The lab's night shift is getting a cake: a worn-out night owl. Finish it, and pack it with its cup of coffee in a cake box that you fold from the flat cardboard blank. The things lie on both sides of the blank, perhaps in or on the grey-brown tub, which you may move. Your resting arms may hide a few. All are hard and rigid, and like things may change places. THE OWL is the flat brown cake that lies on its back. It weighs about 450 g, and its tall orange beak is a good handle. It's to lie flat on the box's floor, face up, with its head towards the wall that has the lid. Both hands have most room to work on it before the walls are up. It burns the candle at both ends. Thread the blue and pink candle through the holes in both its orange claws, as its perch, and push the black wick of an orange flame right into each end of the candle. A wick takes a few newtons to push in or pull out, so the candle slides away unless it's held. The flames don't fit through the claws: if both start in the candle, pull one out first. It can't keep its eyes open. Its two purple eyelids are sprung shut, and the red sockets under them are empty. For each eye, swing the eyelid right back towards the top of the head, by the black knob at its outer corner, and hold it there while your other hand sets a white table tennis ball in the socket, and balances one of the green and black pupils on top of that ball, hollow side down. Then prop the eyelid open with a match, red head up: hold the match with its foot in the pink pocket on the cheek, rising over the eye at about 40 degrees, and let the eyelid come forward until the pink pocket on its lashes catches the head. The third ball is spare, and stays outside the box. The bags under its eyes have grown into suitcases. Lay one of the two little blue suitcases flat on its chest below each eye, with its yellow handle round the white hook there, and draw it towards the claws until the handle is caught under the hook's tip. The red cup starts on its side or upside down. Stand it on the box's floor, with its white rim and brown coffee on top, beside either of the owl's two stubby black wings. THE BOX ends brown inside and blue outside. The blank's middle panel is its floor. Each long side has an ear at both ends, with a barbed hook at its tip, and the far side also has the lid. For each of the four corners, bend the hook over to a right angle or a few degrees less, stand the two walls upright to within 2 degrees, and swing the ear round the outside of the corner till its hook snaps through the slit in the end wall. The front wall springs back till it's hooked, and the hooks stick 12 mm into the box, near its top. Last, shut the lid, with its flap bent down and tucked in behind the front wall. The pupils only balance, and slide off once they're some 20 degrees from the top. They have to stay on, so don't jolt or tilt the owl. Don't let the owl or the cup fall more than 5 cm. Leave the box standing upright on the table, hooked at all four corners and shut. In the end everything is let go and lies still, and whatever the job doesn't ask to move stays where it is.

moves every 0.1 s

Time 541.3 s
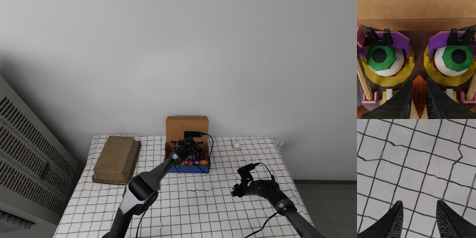C547 R578707326486593535593500537034 L518698373500589545600502497014

L505488511503501497490
L505488511503501497490
L506488513503501497490
L506488513504501497490
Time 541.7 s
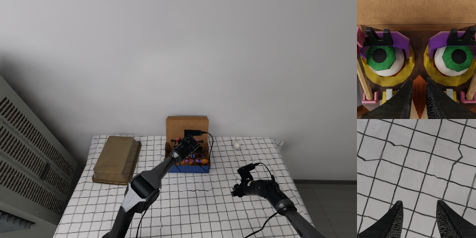C547 R578707326486593535593500537034 L518698375499590544600502497014

L506488510504501497490
L505488506503502497490
L505487505503502497490
L505487505504501497490
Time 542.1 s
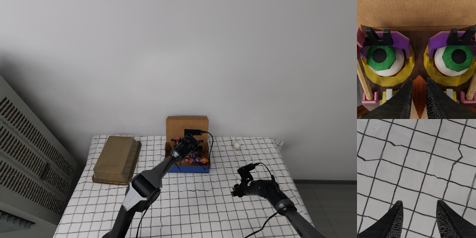C547 R578707326486593535593500537034 L518698376500590544600502497014

L505487505504501497490
L505487505504501497490
L505487505504501497490
L505487505504501497490
L505487505504501497490
L505487505504501497490
L505487505504501497490
L505487505504501497490
L504488505504501497490
L504490504503501498490
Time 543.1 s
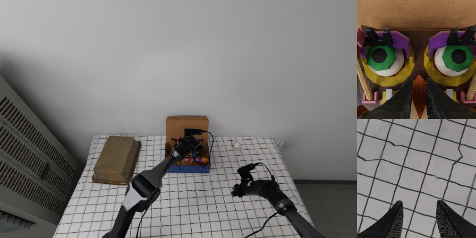C547 R578707326486593535593500537034 L519697377500589545600501496014

L503492503502501498490
L502492502
L502494502
L501495501
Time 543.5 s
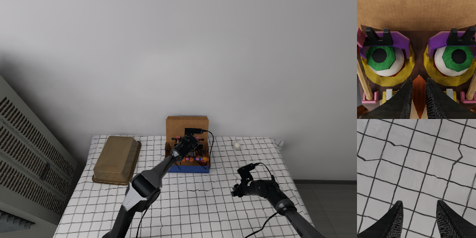C547 R578707326486593535593500537034 L519696377501589546600501496014

L501495501
L501496501
L501496501
L500498502
L498500502502500498490
L497502502
L497504502
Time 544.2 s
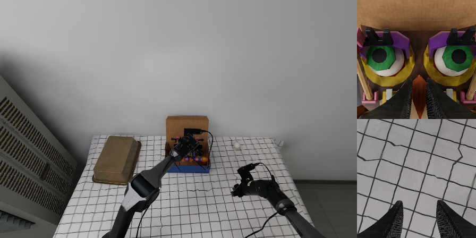C547 R578707326486593535593500537034 L518698377502589546600500496014

L498504503
L498503503
L498503503502499498490
L498504503502499498490
